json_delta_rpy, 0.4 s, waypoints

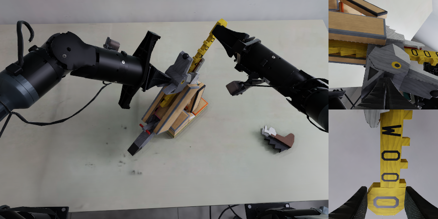R 387 -147 314, 73 68 -1, -47 51 72, 40. L 297 -14 276, 23 -75 -62, 58 -41 71, 0. Camera 4 0 717, 44 -3 -90, -2 -100 2

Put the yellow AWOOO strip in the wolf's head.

{"right": {"position": {"x": -7.0, "y": 6.7, "z": -8.7}, "rotation": {"roll": 0.0, "pitch": -0.4, "yaw": 0.6}, "grip": 0.00}, "left": {"position": {"x": -0.1, "y": 0.0, "z": 0.2}, "rotation": {"roll": 0.0, "pitch": 0.0, "yaw": -0.1}}}
